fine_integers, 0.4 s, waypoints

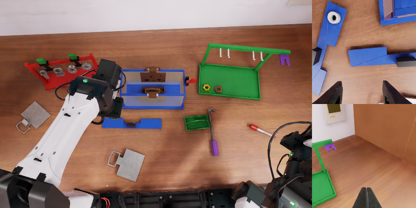R 193 -409 255, 76 -61 -22, -63 -78 0, 0. L 304 186 138, 16 11 -98, -17 -98 -14, 40. Camera 72 27 797, 35 -1 -94, -4 -100 0
19317,-40885,25456,20509,-7261,16341,0,30438,18638,13778,-29929,2733,-2211,4000

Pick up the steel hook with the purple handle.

19092,-41220,26132,20182,-7488,16316,0,29252,15142,16012,-28330,8370,-2498,3680
